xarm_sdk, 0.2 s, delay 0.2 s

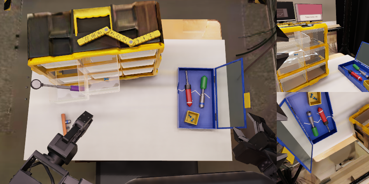R 204 -286 206, 72 14 -68, 64 -50 58, 59. L 213 192 308, 79 -50 -36, -31 19 -93, 21. Camera 164 49 975, 18 0 -98, -1 -100 0
right.set_servo_cartesian([203.5, -285.8, 205.7, 139.3, -26.7, 73.6])
right.set_gripper_position(470)
left.set_servo_cartesian([212.7, 191.8, 308.2, -111.3, 0.0, -122.2])
left.set_gripper_position(170)

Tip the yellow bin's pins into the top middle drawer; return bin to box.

right.set_servo_cartesian([208.0, -252.0, 178.9, 138.1, -4.4, 92.3])
right.set_gripper_position(479)
left.set_servo_cartesian([227.8, 182.2, 254.5, -98.8, 0.2, -107.8])
left.set_gripper_position(178)
